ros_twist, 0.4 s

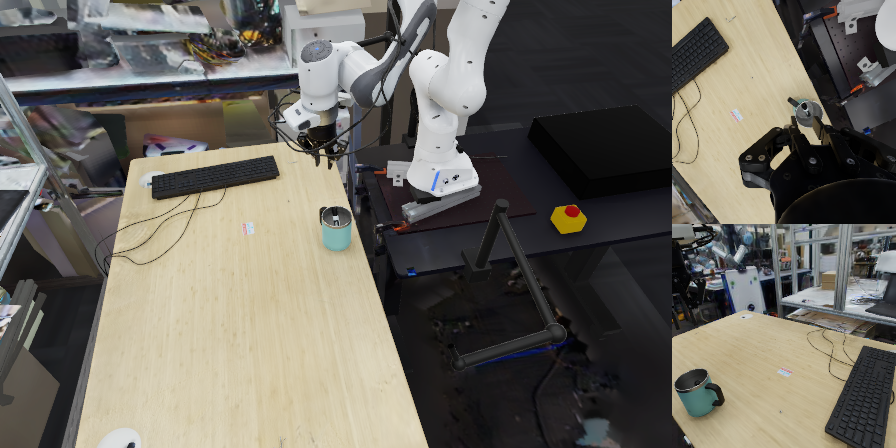R 347 70 286, -6 -15 -99, -88 48 -2, 31. Camera 504 1049 1050, -13 -69 -71, -98 19 0

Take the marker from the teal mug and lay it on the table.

twist: {linear: {x: -0.034, y: 0.055, z: -0.105}, angular: {x: -0.13, y: 0.06, z: 0.55}}
gripper: {position: 0.031}
